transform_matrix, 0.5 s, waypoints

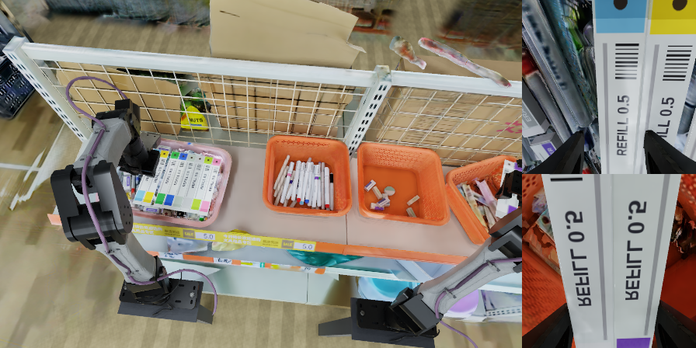R 323 -615 132, 9 -5 -99, -32 -95 2, 51. L 308 410 104, 1 7 -100, -6 -100 -7, 40. Camera -85 47 909, 47 3 -88, 10 -99 2
right matrix: 0.942 -0.323 0.089 0.323 -0.320 -0.946 -0.046 -0.615 0.099 0.015 -0.995 0.132; gripper: 0.051
left matrix: 0.998 -0.062 0.010 0.308 -0.062 -0.996 0.066 0.410 0.006 -0.066 -0.998 0.104; gripper: 0.040

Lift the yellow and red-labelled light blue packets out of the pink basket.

right matrix: 0.947 -0.320 -0.010 0.320 -0.320 -0.947 0.010 -0.622 -0.012 -0.006 -1.000 0.064; gripper: 0.045
left matrix: 0.998 -0.055 -0.003 0.306 -0.055 -0.996 0.076 0.412 -0.007 -0.076 -0.997 0.101; gripper: 0.022
